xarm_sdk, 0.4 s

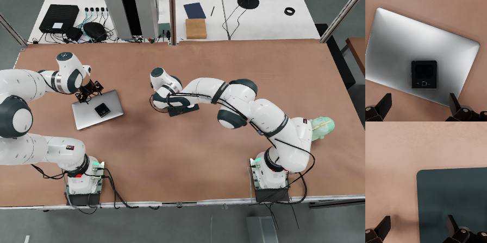R 407 67 12, 2 -8 -100, 24 -97 8, 89. L 378 487 159, 0 0 -100, 65 -76 0, 89. Camera -292 -11 1208, 44 -2 -90, -3 -100 1
right.set_servo_cartesian([407.0, 67.1, 12.4, 175.6, 0.1, 13.9])
right.set_gripper_position(845)
left.set_servo_cartesian([377.9, 486.9, 159.5, 179.9, 0.3, 40.2])
left.set_gripper_position(845)

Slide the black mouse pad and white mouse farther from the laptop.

right.set_servo_cartesian([408.4, 73.0, -1.2, 177.1, 0.3, 15.0])
right.set_gripper_position(847)
left.set_servo_cartesian([377.9, 487.1, 159.3, 180.0, 0.3, 40.3])
left.set_gripper_position(850)
